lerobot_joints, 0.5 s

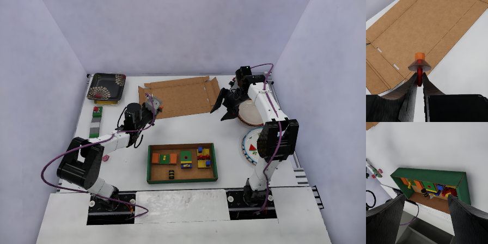R joints 5 106 96 -68 -30 30, 348 -176 173, 14 50 -85, -34 -79 -52, 61. L joints -23 91 42 31 12 16, 405 110 122, 78 -55 -31, -61 -77 -19, 7. Camera -158 4 953, 51 -2 -86, -3 -100 1
{"right_j1.pos": 4.9, "right_j2.pos": 106.1, "right_j3.pos": 96.0, "right_j4.pos": -68.3, "right_j5.pos": -29.7, "right_j6.pos": 29.8, "right_grip.pos": 66, "left_j1.pos": -23.1, "left_j2.pos": 91.1, "left_j3.pos": 41.9, "left_j4.pos": 30.6, "left_j5.pos": 12.0, "left_j6.pos": 15.9, "left_grip.pos": 8}

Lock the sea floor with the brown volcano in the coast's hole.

{"right_j1.pos": 7.3, "right_j2.pos": 117.4, "right_j3.pos": 103.6, "right_j4.pos": -62.6, "right_j5.pos": -50.4, "right_j6.pos": 61.3, "right_grip.pos": 66, "left_j1.pos": -31.7, "left_j2.pos": 96.9, "left_j3.pos": 44.9, "left_j4.pos": 50.8, "left_j5.pos": 29.0, "left_j6.pos": 34.2, "left_grip.pos": 0}
